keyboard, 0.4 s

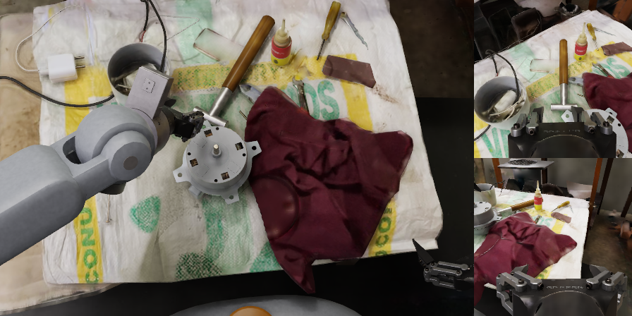R 320 1062 242, -34 57 75, 91 0 42, 102. L -83 1051 438, 24 83 51, 90 1 -43, 47. Camera 1175, 0 95 32, 100 0 0

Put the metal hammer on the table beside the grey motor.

L> d30 f15 w33 k2 e1 j1 x5
